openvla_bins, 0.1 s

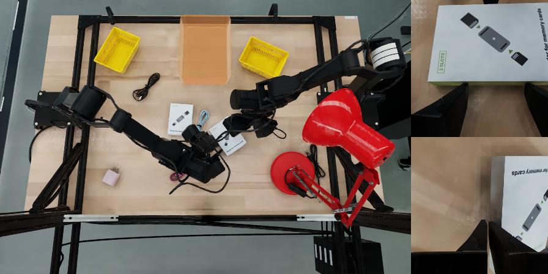R 116 -35 954, -34 42 84, -76 41 -51, 0. L 34 28 960, 62 -28 73, 56 81 -17, 49. Camera 953, 1 -22 -97

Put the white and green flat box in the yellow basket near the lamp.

127 127 124 121 118 129 116 128 128 128 128 128 128 161
